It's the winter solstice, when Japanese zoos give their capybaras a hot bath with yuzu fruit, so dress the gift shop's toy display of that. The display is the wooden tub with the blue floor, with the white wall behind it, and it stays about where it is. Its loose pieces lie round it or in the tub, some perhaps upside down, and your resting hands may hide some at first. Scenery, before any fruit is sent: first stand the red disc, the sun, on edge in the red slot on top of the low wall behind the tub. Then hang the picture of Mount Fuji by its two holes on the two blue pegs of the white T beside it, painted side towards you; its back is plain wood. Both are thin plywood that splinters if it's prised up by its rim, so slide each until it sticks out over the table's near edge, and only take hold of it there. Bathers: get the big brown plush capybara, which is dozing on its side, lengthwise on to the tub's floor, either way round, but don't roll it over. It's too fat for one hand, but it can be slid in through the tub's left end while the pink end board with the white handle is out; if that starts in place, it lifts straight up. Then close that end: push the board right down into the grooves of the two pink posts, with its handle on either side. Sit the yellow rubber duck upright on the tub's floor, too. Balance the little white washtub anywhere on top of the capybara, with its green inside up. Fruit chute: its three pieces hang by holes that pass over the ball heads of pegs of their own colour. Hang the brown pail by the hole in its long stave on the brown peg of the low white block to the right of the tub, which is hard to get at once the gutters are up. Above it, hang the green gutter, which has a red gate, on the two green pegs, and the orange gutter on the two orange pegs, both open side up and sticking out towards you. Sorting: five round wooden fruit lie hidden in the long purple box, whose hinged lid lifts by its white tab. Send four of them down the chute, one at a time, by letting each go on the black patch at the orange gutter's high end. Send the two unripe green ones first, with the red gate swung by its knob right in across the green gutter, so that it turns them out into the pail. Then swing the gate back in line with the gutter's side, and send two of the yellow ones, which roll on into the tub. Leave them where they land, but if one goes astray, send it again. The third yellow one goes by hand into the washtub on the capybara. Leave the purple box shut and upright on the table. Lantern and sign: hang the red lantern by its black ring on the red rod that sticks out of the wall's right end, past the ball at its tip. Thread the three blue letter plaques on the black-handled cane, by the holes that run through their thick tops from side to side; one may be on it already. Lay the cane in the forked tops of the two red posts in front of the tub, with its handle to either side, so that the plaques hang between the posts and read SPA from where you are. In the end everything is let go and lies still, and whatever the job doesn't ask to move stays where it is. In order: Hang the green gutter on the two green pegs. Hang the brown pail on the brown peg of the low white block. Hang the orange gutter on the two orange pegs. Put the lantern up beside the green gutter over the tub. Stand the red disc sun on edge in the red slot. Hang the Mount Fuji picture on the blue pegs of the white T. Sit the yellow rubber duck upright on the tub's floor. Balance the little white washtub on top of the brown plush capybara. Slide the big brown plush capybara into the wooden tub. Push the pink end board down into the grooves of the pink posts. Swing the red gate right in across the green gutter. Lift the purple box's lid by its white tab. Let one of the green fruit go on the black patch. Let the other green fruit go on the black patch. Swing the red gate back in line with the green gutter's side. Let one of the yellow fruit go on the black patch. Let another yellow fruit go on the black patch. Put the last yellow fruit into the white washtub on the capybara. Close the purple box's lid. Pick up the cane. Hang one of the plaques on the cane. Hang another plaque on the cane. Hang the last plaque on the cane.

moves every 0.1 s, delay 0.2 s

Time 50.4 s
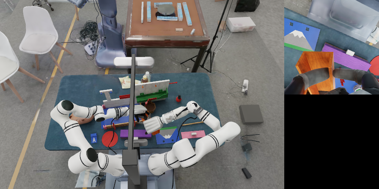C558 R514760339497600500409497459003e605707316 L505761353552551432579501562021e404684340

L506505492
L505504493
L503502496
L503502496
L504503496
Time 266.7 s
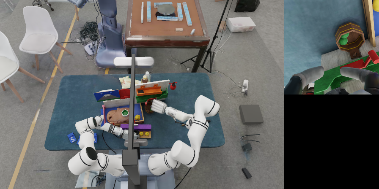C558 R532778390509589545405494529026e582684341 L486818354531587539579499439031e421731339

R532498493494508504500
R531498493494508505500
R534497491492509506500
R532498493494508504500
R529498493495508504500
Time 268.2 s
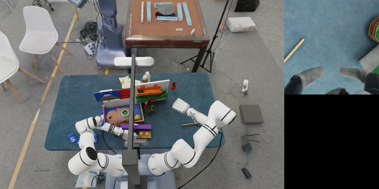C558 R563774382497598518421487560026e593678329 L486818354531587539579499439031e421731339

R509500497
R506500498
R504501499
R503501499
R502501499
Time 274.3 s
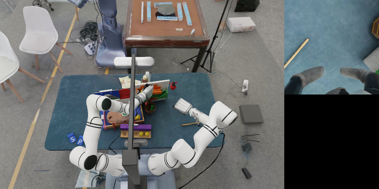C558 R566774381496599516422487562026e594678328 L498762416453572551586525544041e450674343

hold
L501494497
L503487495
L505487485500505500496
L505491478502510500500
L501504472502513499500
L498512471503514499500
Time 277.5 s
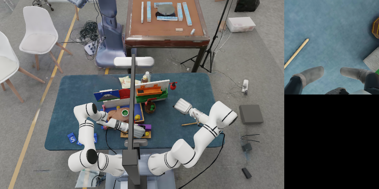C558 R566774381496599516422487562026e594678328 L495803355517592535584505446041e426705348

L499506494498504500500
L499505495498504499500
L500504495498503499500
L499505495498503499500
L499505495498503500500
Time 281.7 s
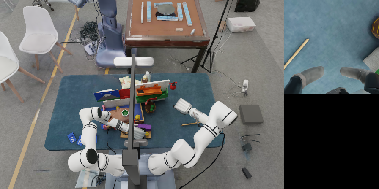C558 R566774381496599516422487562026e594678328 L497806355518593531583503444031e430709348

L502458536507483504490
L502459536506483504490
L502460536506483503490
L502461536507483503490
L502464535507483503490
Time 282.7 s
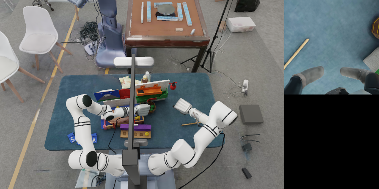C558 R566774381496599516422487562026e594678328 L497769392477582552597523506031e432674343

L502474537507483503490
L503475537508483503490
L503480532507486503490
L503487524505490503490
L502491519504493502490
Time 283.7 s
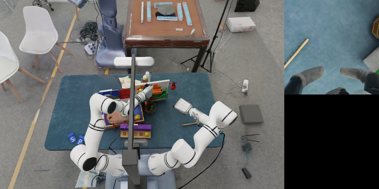C558 R566774381496599516422487562026e594678328 L497759415453573550586526543031e458668337

L502502504
L501504504
L500506504
L500503503
L501500502
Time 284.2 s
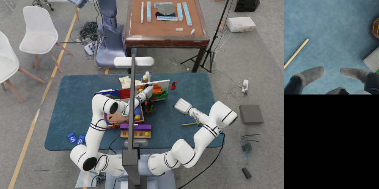C558 R566774381496599516422487562026e594678328 L497762416453572550586527543031e459671338

L502497502
L501497502
L501498501
L501498501
L501498501
L501498501
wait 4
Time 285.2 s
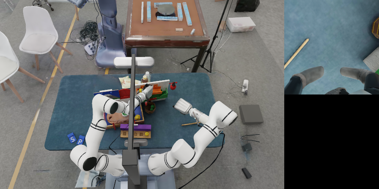C558 R566774381496599516422487562026e594678328 L497762416453572551586526543031e459672339

L500500500500500500523
L500500500500500500523
L500500500500500500518
L500500500500500500506
hold
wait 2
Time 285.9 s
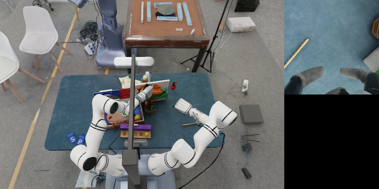C558 R566774381496599516422487562026e594678328 L497762416453572551586526543041e459671338

hold
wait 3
L502493497
L504486495
L506491485499502499496
L506500476498505498500
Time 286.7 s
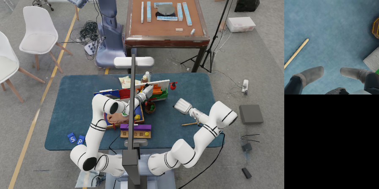C558 R566774381496599516422487562026e594678328 L498759416453572551586525544041e459670338

L505514470497507498500
L503521471498507497500
L501527470497507497500
L500518480498504498500
L500517481498504498500
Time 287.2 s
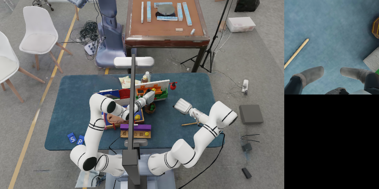C558 R566774381496599516422487562026e594678328 L501765402463576554592522532041e456671339

L502521476498506497500
L501529468496507497500
L500518480497504498500
L501517481498504498500
L503520476498506496500
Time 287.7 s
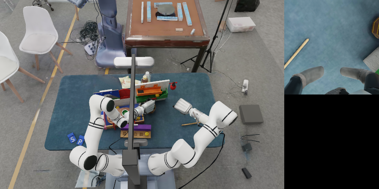C558 R566774381496599516422487562026e594678328 L502773392470579554595519524041e453678343

L502529468496507497500
L499518481498504498500
L500517481498504498500
L501521476498506497500
L501528469497507497500
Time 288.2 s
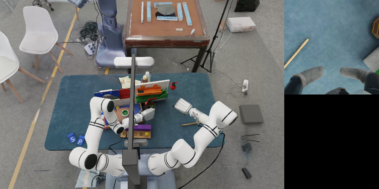C558 R566774381496599516422487562026e594678328 L505782381482582555598513513041e451689346

L499518481498504499500
L500517482498504498500
L502520476498506497500
L501527469497507497500
L500517481499504498500
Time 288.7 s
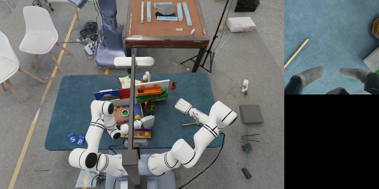C558 R566774381496599516422487562026e594678328 L506792369492584553600508503041e449700348

L500517482499504498500
L502519478498506497500
L501522474497506498500
L500517481498504498500
L500514484499504498500
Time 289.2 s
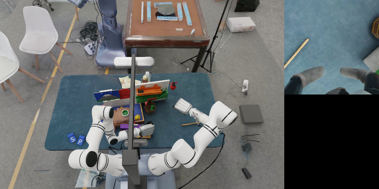C558 R566774381496599516422487562026e594678328 L507801359500586552600504494041e448711347

L500512487499503499500
L500510488499502499500
L500508491499502499500
L499508492
L499507493499502500500
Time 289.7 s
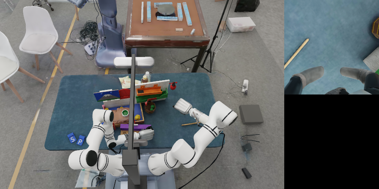C558 R566774381496599516422487562026e594678328 L508805354504586551599501489041e447717345

L500506492
L500506493499502500500
L500506493
L499504496e493506499
L498503497e493504500
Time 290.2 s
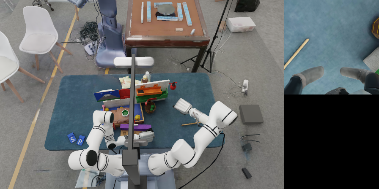C558 R566774381496599516422487562026e594678328 L508807351506586550599501486041e447720345

L499502499
hold
hold
L499501498
hold
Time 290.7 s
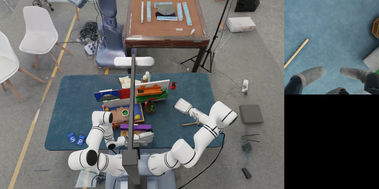C558 R566774381496599516422487562026e594678328 L508808350506587550599501486041e445722344

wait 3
L500506500
L500512502
L499516503500500499500
L499515504e491514495
L499513504
L500510504
L501505502
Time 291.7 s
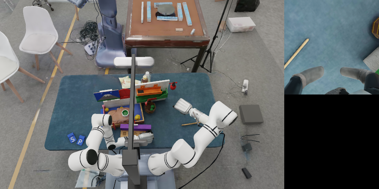C558 R566774381496599516422487562026e594678328 L508815352507587549599500486041e443726342

L500505501
L500506502e491505498
L500508503e490506498
L500507504
L500505504
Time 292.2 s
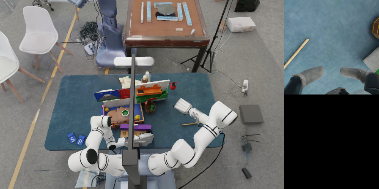C558 R566774381496599516422487562026e594678328 L508818352507587549599500486041e442729341

L500502501500500500460
L499501501500500500460
L500500501500500500475
L500500501500500500475
L500500500500500500475
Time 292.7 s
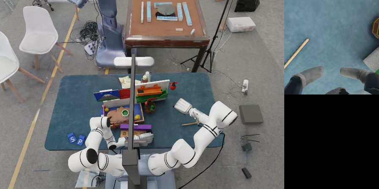C558 R566774381496599516422487562026e594678328 L508819353507587549599499486031e441729341

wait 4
L499496499
L499491498
L498481497
L498472497499498500490
L491467504495495499490
L486465510491493498490e478465514
L477463521489490498490e472458513
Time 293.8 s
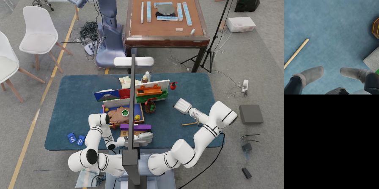C558 R566774381496599516422487562026e594678328 L506809351506589546599499489031e438721344

L472464525487489497490
L470466529487488498490
L470468529487488498490
L473473526488489498490
L475478524490491499490
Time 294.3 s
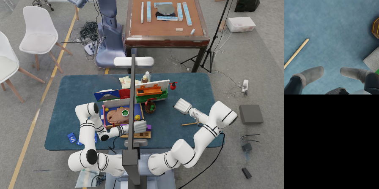C558 R566774381496599516422487562026e594678328 L492793362503597523599494510031e427701348

L481484518493494499490
L479485520493493499490
L476485522490491499490
L478487521493493500490
L481490519494494500490
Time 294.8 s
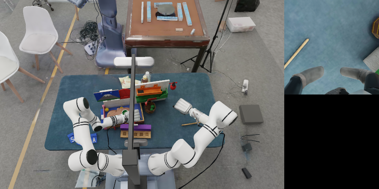C558 R566774381496599516422487562026e594678328 L481784372505600504596494528031e419685346

L482493516493494500490
L482492518495494500490
L487494513496496500490
L489495511496497500490
L491496510497497500490
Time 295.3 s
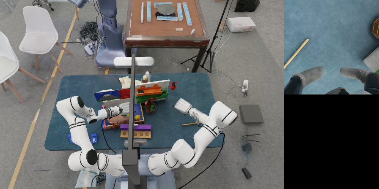C558 R566774381496599516422487562026e594678328 L473781379507599492592497538031e416678343

L492496509498498501490
L494497506498498500490
L494497507499498500490
L493497506498498500490
L493497506498498500490
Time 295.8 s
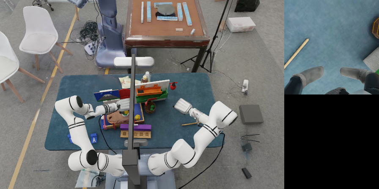C558 R566774381496599516422487562026e594678328 L469779382508599486590499543031e416676342

L495498506
L498498503
hold
hold
hold
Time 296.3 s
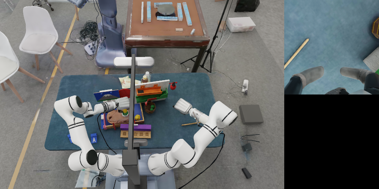C558 R566774381496599516422487562026e594678328 L467779384508598484589500545031e416676342

hold
L500504500
L500508501
L500511501
L500510501
L500509501
L500508501
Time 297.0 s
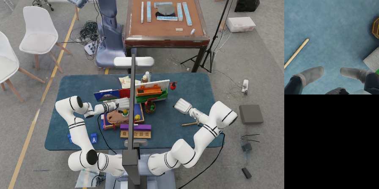C558 R566774381496599516422487562026e594678328 L467782384508599485590500544031e416678343

L500506501
L501505501
L501506501
L501505501
L500503500
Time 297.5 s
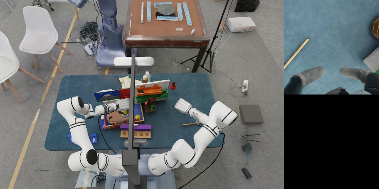C558 R566774381496599516422487562026e594678328 L467785384508599485590500544031e416681344

hold
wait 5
L500500501500500500523
L500500501500500500523
L501500500500500500518
L501500499499500500506
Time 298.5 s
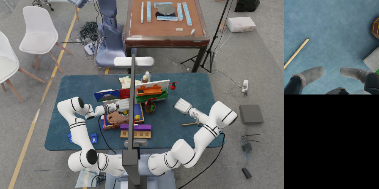C558 R566774381496599516422487562026e594678328 L467786385508598485590500544039e416682344

hold
hold
hold
hold
hold
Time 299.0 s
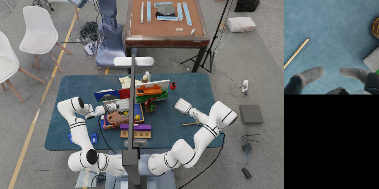C558 R566774381496599516422487562026e594678328 L467786384508598484590500544041e416680344

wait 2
L499495501
L499491501
L500482501
L501475499500501500500
L507477496499505500508
L513485490498508501508
L520497485497512501506
